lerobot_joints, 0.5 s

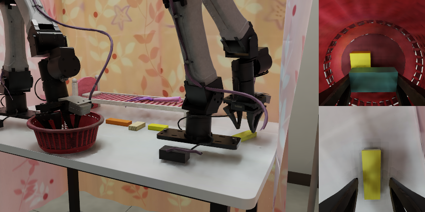R joints -27 70 27 -35 0 -3, 177 -397 37, 18 -8 -98, -40 -92 0, 45. L joints -111 96 49 -32 -4 -20, -96 23 36, 0 -20 -98, -100 0 0, 59. Camera -689 -517 269, 89 40 -20, 41 -91 1
{"right_j1.pos": -26.9, "right_j2.pos": 69.9, "right_j3.pos": 26.7, "right_j4.pos": -35.4, "right_j5.pos": -0.5, "right_j6.pos": -3.1, "right_grip.pos": 50, "left_j1.pos": -110.7, "left_j2.pos": 95.6, "left_j3.pos": 48.6, "left_j4.pos": -32.0, "left_j5.pos": -4.4, "left_j6.pos": -20.4, "left_grip.pos": 66}

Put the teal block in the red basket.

{"right_j1.pos": -26.4, "right_j2.pos": 73.7, "right_j3.pos": 23.4, "right_j4.pos": -28.4, "right_j5.pos": -0.6, "right_j6.pos": -2.9, "right_grip.pos": 50, "left_j1.pos": -110.4, "left_j2.pos": 95.3, "left_j3.pos": 49.2, "left_j4.pos": -33.0, "left_j5.pos": -3.9, "left_j6.pos": -20.2, "left_grip.pos": 78}
